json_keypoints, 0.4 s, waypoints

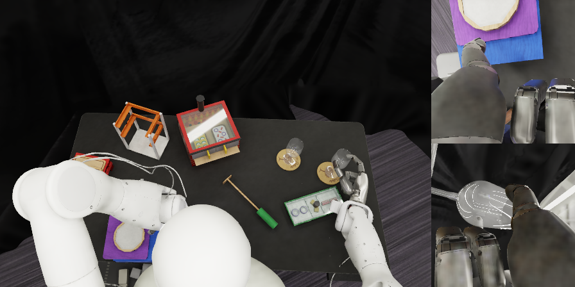R 547 -437 112, 84 55 0, -52 79 32, 53, tips -54 -67 202, -53 -132 200, -28 -76 99, -8 -78 93, 10 -84 81. L 309 180 113, 0 65 -76, 53 -64 -55, 95, tips -58 47 200, -61 161 198, -19 77 101, 2 79 94, 20 86 84. Camera 63 -15 1165, 46 2 -89, 4 -100 -1
{"right": {"points": [446.9, -502.7, 112.2, 566.4, -466.2, 100.3, 528.4, -408.1, 123.8], "thumb": [-53.7, -66.7, 201.9], "index": [-52.9, -132.4, 199.8], "middle": [-27.8, -76.1, 99.2], "ring": [-7.7, -78.0, 92.5], "little": [10.1, -84.4, 81.4]}, "left": {"points": [309.3, 102.0, 204.3, 339.8, 143.0, 81.4, 278.4, 216.8, 144.7], "thumb": [-58.2, 47.3, 199.6], "index": [-60.7, 161.2, 198.0], "middle": [-18.6, 77.3, 100.8], "ring": [1.5, 79.3, 94.2], "little": [19.6, 85.6, 83.6]}}

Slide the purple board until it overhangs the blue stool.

{"right": {"points": [448.1, -501.0, 100.4, 556.1, -446.7, 95.7, 540.9, -423.6, 105.1], "index": [-53.0, -132.5, 199.8]}, "left": {"points": [309.4, 101.8, 204.2, 339.7, 143.0, 81.3, 278.5, 216.8, 144.8]}}
